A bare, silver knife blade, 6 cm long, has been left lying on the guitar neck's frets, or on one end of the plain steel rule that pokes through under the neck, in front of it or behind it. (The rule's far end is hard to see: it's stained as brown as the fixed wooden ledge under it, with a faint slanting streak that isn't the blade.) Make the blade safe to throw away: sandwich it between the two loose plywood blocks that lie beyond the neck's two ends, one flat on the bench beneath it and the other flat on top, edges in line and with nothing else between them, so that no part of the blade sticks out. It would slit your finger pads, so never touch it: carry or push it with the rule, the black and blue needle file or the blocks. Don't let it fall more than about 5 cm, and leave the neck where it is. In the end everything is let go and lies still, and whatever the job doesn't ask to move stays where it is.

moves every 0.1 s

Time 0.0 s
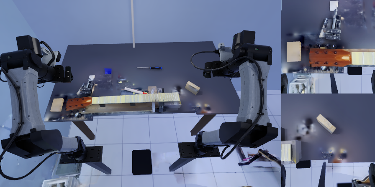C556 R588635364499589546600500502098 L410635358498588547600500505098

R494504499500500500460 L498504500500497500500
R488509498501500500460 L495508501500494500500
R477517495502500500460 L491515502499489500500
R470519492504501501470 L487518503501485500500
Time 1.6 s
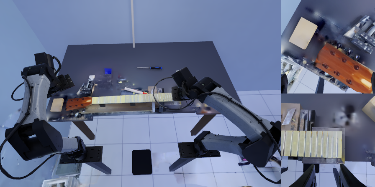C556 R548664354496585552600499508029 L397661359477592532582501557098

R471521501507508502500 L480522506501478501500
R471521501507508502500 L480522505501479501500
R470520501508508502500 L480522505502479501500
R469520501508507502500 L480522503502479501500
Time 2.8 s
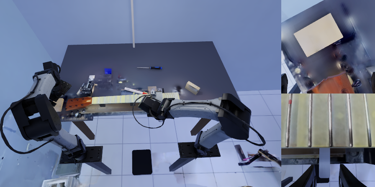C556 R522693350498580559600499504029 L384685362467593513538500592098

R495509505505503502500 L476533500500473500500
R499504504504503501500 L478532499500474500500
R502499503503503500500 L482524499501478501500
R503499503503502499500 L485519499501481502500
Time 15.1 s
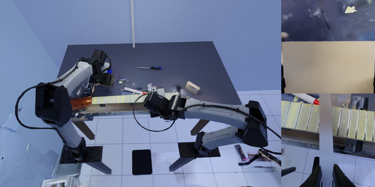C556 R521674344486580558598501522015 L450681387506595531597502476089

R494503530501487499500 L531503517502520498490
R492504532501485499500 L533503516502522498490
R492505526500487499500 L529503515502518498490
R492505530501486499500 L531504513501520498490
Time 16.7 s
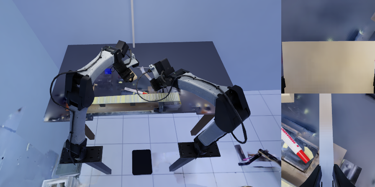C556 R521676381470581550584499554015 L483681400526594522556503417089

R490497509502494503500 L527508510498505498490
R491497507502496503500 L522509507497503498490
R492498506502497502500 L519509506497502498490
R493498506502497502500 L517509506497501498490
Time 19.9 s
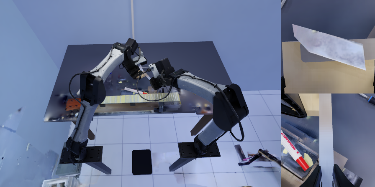C556 R520677384466579551582499557015 L494683406528594518554500416088

R500512498
R501512498500499498500
R501511498501499497500
R501510498503499493500
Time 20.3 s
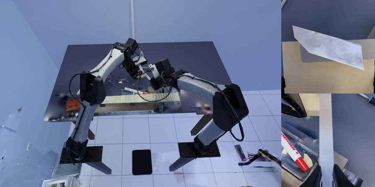C556 R520677384466579551582499557015 L495683406528594518554500416088

R501509498505499490500
R502509499507500487500
R502508498509500486500
R503508499509500485500
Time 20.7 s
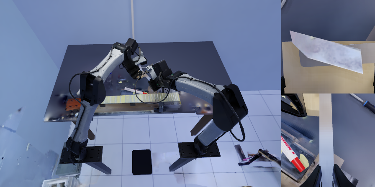C556 R519677384472578556581487557015 L495683406528594518554500416088

R505508500510501484500
R506507501510501484500
R506507501510501483500
R507508501510502483500
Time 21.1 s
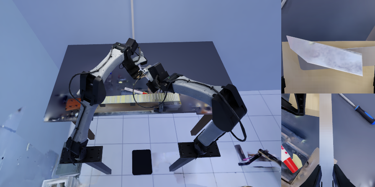C556 R519677384482575563578472556015 L495683406528594518554500416088

R506508501510502483500
R506507500510502483500
R507507500510502484500
R507506500508502486500
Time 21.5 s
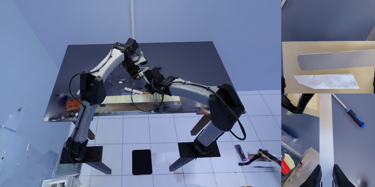C556 R519677384490571569574458553015 L495683406528594518554500416088

R507507500506502489500
R506506501504502492500
R505507500503501494500
R504508498502501495500
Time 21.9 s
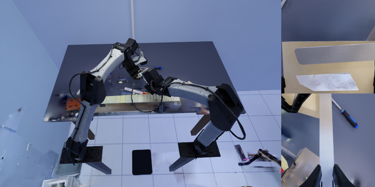C556 R520676385495568573571451551015 L495683406528594518554500416088

R504508498501501495500
R503508497500501496500
R502504499
R502502499
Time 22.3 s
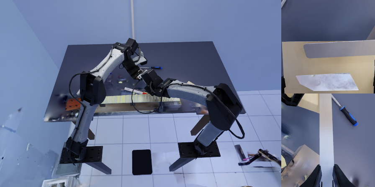C556 R521678384498568573570448550015 L495683406528594518554500416088

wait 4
R501499501
R502499502
R505498504
R508497506
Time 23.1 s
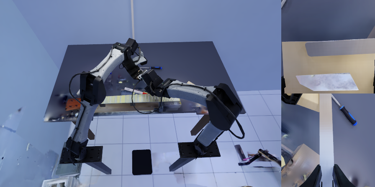C556 R521678384499568573569448550015 L495683406528594518554500416088

R508495506497499504500 L497503501500502500490
R509494507493499507500 L494506502500504500490
R506491505488499512500 L489516505500510500490
R503488502484498516500 L483525508500516500490
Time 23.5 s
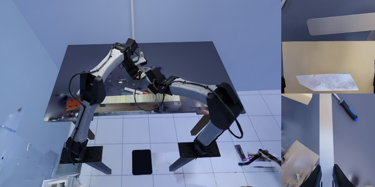C556 R525680387497573568572454552015 L493684407529594518549501413088

R499483501483498519500 L477535511499521500490
R497482499481499521500 L475541512499524500490
R496485496479500522500 L479541509499525500490
R495487493478501522500 L483536507500525499490
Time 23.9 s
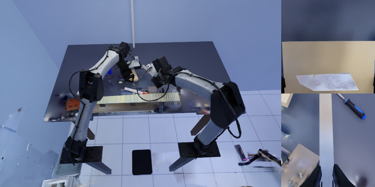C556 R527675389485580557579475556015 L484697411530595510531500405088

R495493481480503520500 L490526505501522498490
R494498469482505517500 L494518505501519497490
R493500457487507513500 L498511502501513497490
R495498450493509511500 L500508499500508497490
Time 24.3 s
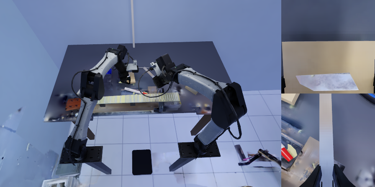C556 R526676383478585547584492553015 L482704414531595507516502401088

R494495448497510509500 L501508495499505498490
R496493452499512507500 L501510495498503498490
R499493458501514506500 L501511494497502498490
R502496458501516505500 L501510495498501498490
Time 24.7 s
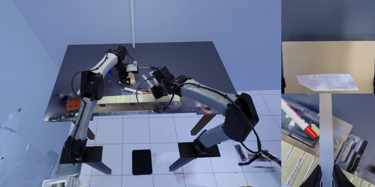C556 R523677366476584548588497548015 L482705414532594507513503401088

R504497457502517504500 L500511494497501498490
R504497458502517504500 L500510494497501498490
R506498459502518503500 L501505496498501498490
R508499459502519503500 L501505495498501498490
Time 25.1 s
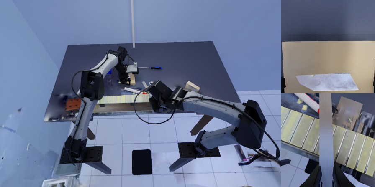C556 R520677351479583552592498540015 L482707414532594507512503401088

R510500459502519502500 L500505494497500498490
R512500459502520502500 L500505493497500498490
R513500460502520502500 L499504493497500499490
R514500461502520501500 L499504493497500500490
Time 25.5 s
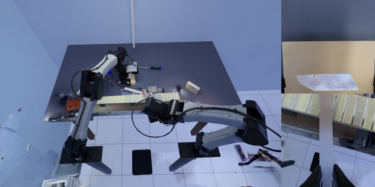C556 R518678337482581555595500532015 L482708414535594507513502401088

R515500461503521501500 L498503493497500501490
R515502463503521500500 L496503494497500502490
R513502464504521500500 L496503494498500502490
R512498470504520501500 L497503494
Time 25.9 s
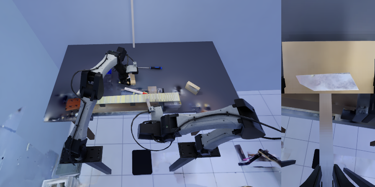C556 R518681320489581558598499519015 L482708414535593507513502401088

R512502476504518501500 L497502496
R512507481504517501500 L497502497
R511513489504514500500 L497502497
R510515494504511500500 L498502497
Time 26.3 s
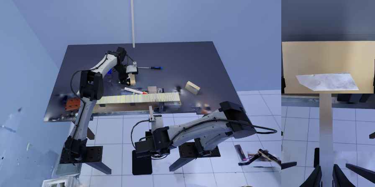C556 R518686312495580559600500509015 L482708414535593507513502401088

R509517499504508500500 L498502497
R509520500504506499500 L498502497
R507520503503504499500 L498502498
R505518506503504499500 L499502500
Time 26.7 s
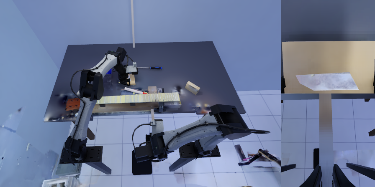C556 R519694311498580560600500504015 L482708413535593506513501401088

R505512517503503500500 L499502500
R504507527503503499500
R504502540503502499500
R502497546503500498500
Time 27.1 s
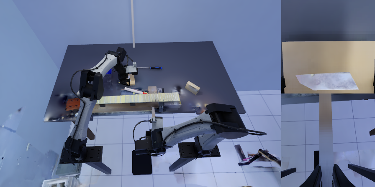C556 R520699318500580560600501498015 L482708413534594505513501401088

R501494547503498499500
R500492547503496499500
R500492547503495498500 L501501502
R499493544503495497500 L501501502
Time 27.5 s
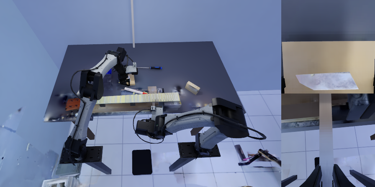C556 R520698334500579562600502497015 L481708413534594505512501401088

R499493530502495497500 L501501502
R499495524501495497500 L501501502
R500496521501496498500 L501501502
R500497521500497498500 L501501502
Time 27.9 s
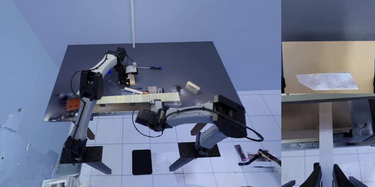C556 R520697342500577564600501499015 L481708413534594505512501401088

R501498518 L501501502
R500500510498497498500 L501501501
R500500508498498498500 L501502501
R500501508498498499500
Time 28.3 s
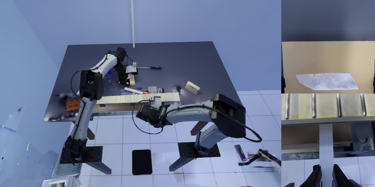C556 R520697346499577564600500501015 L481708413534594505512501401088

R500500509
R500500510
R500500508
R500500507
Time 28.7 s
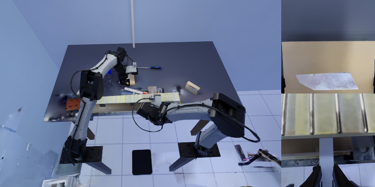C556 R520697349499577564600500501015 L481708413534594505512501401088

R499500506
R499500504
R499499502
R499498501
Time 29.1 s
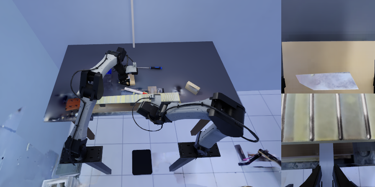C556 R520697350499577564600500501015 L482708413534594505512501401088

R499498501
R499498501
R499498501
R499498501
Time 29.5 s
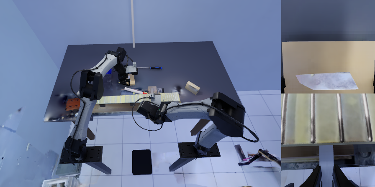C556 R520697350499578563600501502015 L482708413534594505512501401088

hold
hold
hold
hold
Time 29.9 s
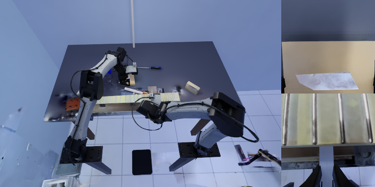C556 R520697350499578563600500502015 L482708413534594505512501401088

hold
hold
hold
R500500501 L500501500499500500514
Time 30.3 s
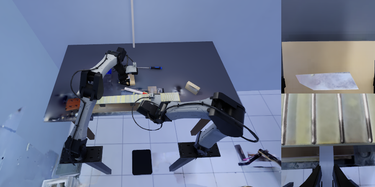C556 R520697350499578562600500502015 L482708413534594505512501401089

R500501501 L500501499499500500511
R501504501 L499498499499500500509
R501506500 L498493498
R501507500 L493485498500500499500
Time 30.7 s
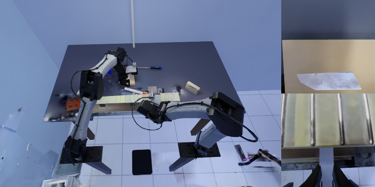C556 R520698351499578563600500501015 L481708413534594505513501401097

R502509500 L489477498500500498500
R503509500 L482466495501499493500
R505510499 L473455494502497488500
R505509498 L476455496503497489500
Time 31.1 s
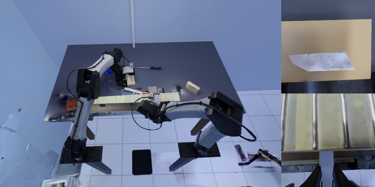C556 R520698351499578563600501501015 L475708410535594502515497401097

R505508498 L477446501506496484500
R505507498 L483439503510497480500
R505507497 L492439502511499480500
R505507497 L498437507513500481500
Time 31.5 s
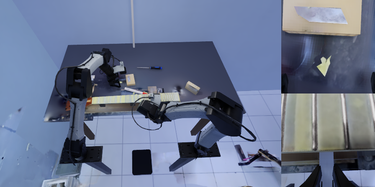C556 R520699351499578563600501501015 L465703408544590503522493403097

R505507497 L500440511514500482500
R504505498500500499514 L504450507511501486500
R501502499500500499514 L506455506510502489500
R500501499500500500510 L509457507510502491500
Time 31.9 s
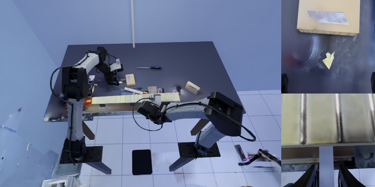C556 R521700351499578563600500501028 L463700409550587506523493403097

L510458506510503492500
L509459506510502492500
L509459505510502493500
R501496499 L507462505509502494500
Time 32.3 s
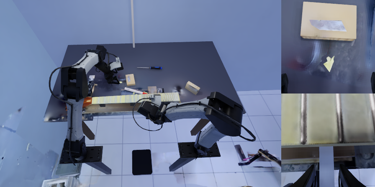C556 R521700351499578563600500501029 L465695410553584509522496403097

R501493498 L505471504507502495500
R501485496 L503485503503501497500
R501477495 L501497502
R499473496 L499501502
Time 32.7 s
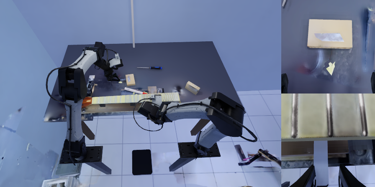C556 R522699350501579562600497502029 L466689410556582512520500402097

R496472498 L498502501
R499473500501502502500 L498502501
R503472502500503501500 L498503501
R509463507498504502500 L498504500
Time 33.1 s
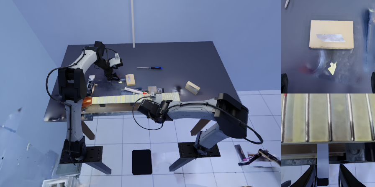C556 R522693349501579561600498501029 L466688411557581513521501402097

R514455510496506502500 L499505499
R515458510495506502500 L499505499
R521464511492506501500 L499505499
R528471511489506499500 L500505500
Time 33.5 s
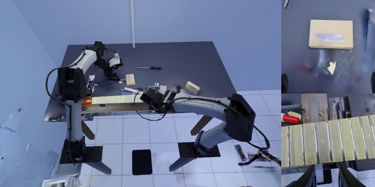C556 R527682354504581558600501493029 L466688411557582512521500402097

R530475511489506499500 L500505500
R531478512488507501500 L500504500
R533484513486507502500 L500505500
R530487513487506502500 L499504500
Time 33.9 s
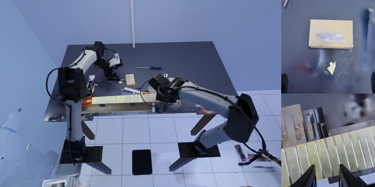C556 R538677361510587547598500480029 L466688411556582512521500402097

R530491514487506503540 L500504500
R528496514485506503540 L499502500
R526499513486505504540
R527501515486506504530
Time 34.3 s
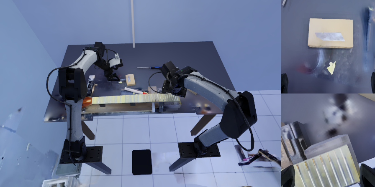C556 R549677367512593535595499469085 L466689411556582512521500402097

R527502515486506506520
R524502515487506506506
R525505516488506506500
R525506516488506507500
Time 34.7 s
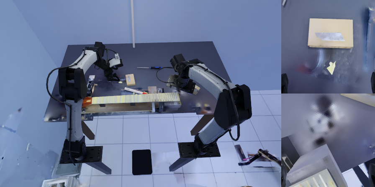C556 R559680374511597522591499459097 L466689411556582512521500402097

R524506516488506507500
R526507517488507508500
R526507517488507508500
R524506516489506508500
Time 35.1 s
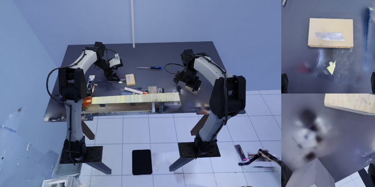C556 R570684381507599510586499449097 L466689411556582512521500402097

R525506516489507509500
R525506515488507510500
R524506514489507509500
R521506511489506509500
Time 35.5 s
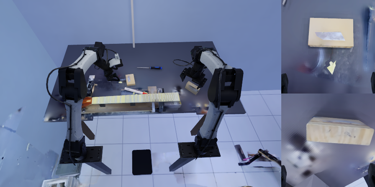C556 R581688388500600500580500440097 L466689411556582512521500402097

R515505506490505508500
R511503504491504508500
R508501502493503507500
R506500500493503506500
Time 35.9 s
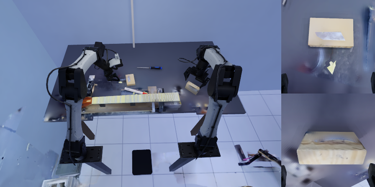C556 R586691392495600494576500436097 L466689411556582512521500402097

R504499498494502505500
R503499498495502505500
R503499498495501505500
R503500499495502505500
